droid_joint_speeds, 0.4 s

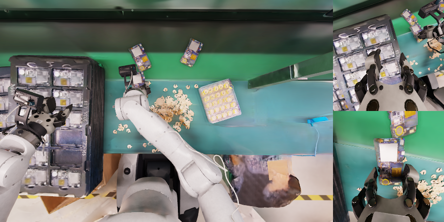R joints -51 -101 42 -60 -76 37 67, 457 71 41, 38 7 -92, 19 -98 0, 69. L joints 109 -42 -106 -133 38 4 -58, 374 310 241, 64 -20 -74, -29 -96 1, 49. Camera 367 -63 854, -2 1 -100, 1 -100 -1

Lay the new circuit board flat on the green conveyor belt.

[0.16, 0.12, 0.17, 0.13, 0.12, -0.20, -0.06, 0.62, 0.00, 0.00, 0.00, 0.00, 0.00, 0.00, 0.00, 0.59]
